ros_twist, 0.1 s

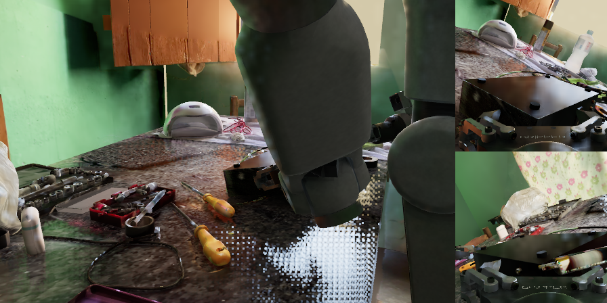R 276 -104 84, 54 83 -13, 74 -55 -40, 102. L 261 96 86, 61 -76 -23, -66 -64 39, 102. Camera -121 749 304, 61 -75 -25, -77 -63 0

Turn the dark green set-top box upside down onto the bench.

right_twist: {linear: {x: -0.027, y: -0.008, z: -0.043}, angular: {x: 0.00, y: 0.00, z: 0.00}}
right_gripper: {position: 0.101}
left_twist: {linear: {x: -0.030, y: 0.006, z: -0.039}, angular: {x: 0.01, y: 0.02, z: -0.01}}
left_gripper: {position: 0.102}
